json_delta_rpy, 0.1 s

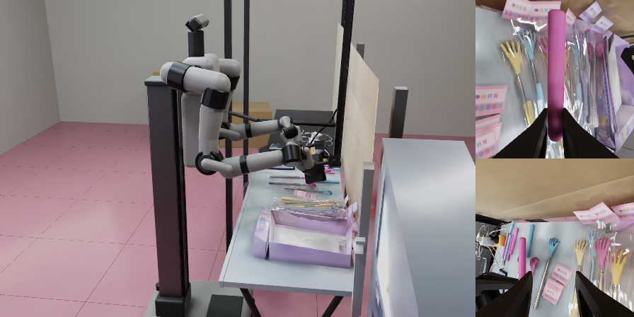R 510 -76 158, 50 69 -52, 15 -66 -73, 38. L 465 51 118, 41 -70 -59, -16 -69 71, 12. Base. Camera 371 -1763 828, -10 93 -34, 99 11 0

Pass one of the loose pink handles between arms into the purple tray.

{"right": {"position": {"x": 1.2, "y": 4.2, "z": 0.8}, "rotation": {"roll": 0.7, "pitch": -0.3, "yaw": -0.1}, "grip": 0.35}, "left": {"position": {"x": 1.6, "y": -5.8, "z": 2.9}, "rotation": {"roll": -1.0, "pitch": -0.5, "yaw": 0.2}, "grip": 0.08}}
